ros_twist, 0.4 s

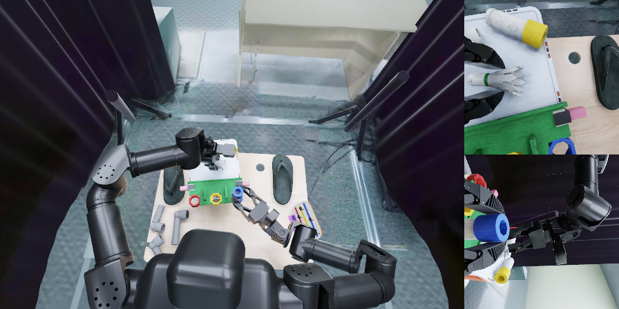R 350 -64 281, 68 74 1, 74 -68 -3, 43. L 506 39 205, 6 -20 -98, -99 10 -9, 34. Camera 58 -46 1233, 44 1 -90, 5 -100 1

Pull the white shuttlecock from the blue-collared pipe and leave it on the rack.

right_twist: {linear: {x: 0.018, y: 0.000, z: -0.004}, angular: {x: -0.03, y: -0.04, z: 0.01}}
right_gripper: {position: 0.000}
left_twist: {linear: {x: -0.001, y: 0.000, z: -0.018}, angular: {x: 0.00, y: 0.00, z: 0.00}}
left_gripper: {position: 0.000}
